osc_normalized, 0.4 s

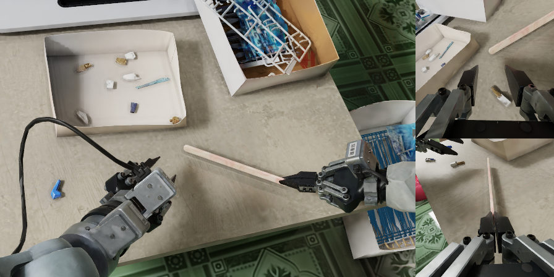R 418 -176 25, 32 80 -50, 91 -41 -6, 3. L 430 26 48, 72 -55 -43, -69 -65 -32, 35. Camera 3 199 855, 50 -26 -83, -13 -97 22

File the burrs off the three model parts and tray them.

[-0.002, 0.002, -0.068, -0.034, -0.066, -0.004, 1.00, -0.073, 0.046, -0.021, -0.154, 0.145, 0.371, 0.31]
